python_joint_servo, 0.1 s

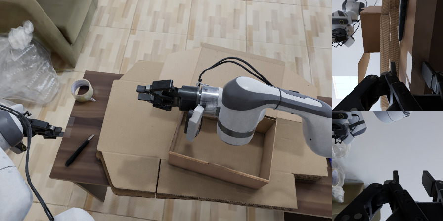R joints -46 89 90 -136 26 180 -26, 445 175 316, 0 100 0, 0 0 100, 40. L joints 46 74 9 -72 -50 59 69, 405 521 4, 0 -100 -1, -1 1 -100, 43. Camera 59 49 966, 46 6 -89, 14 -99 0
right.servo_j([-0.801, 1.548, 1.576, -2.367, 0.455, 3.143, -0.458])
right.gripper.move(0.040)
left.servo_j([0.799, 1.292, 0.161, -1.253, -0.876, 1.033, 1.205])
left.gripper.move(0.043)

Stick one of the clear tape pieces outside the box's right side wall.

left.servo_j([0.803, 1.302, 0.159, -1.238, -0.879, 1.028, 1.201])
left.gripper.move(0.042)
